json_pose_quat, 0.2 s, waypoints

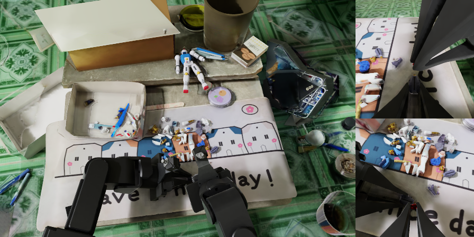R 479 4 47, 58 23 -78, 38 -93 1, 9. L 485 34 15, 8 -88 -47, -100 -9 0, 16. Camera 250 55 787, 47 0 -88, 0 -100 0
{"right": {"position": [0.479, 0.004, 0.047], "rotation": [0.058, -0.926, -0.183, -0.325], "gripper": 0.009}, "left": {"position": [0.485, 0.034, 0.015], "rotation": [0.345, 0.633, -0.579, 0.380], "gripper": 0.016}}

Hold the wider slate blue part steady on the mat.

{"right": {"position": [0.464, 0.011, 0.048], "rotation": [0.068, -0.920, -0.203, -0.328], "gripper": 0.002}, "left": {"position": [0.489, 0.037, 0.013], "rotation": [0.347, 0.627, -0.597, 0.361], "gripper": 0.012}}
